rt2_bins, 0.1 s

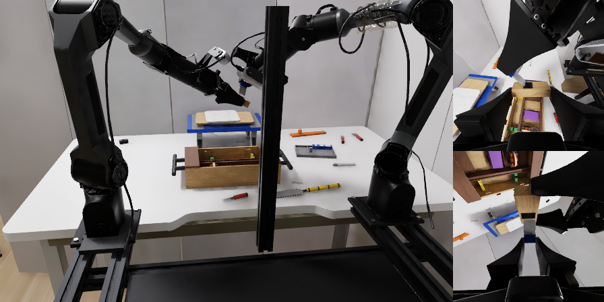R 296 -31 280, 65 45 -62, -11 86 51, 20. L 259 1 245, 12 -86 -50, -99 -13 -1, 67. Camera -617 126 475, 91 -10 -40, -11 -99 0

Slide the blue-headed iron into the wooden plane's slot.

0 127 129 127 128 128 128 255 128 128 128 128 128 128 186
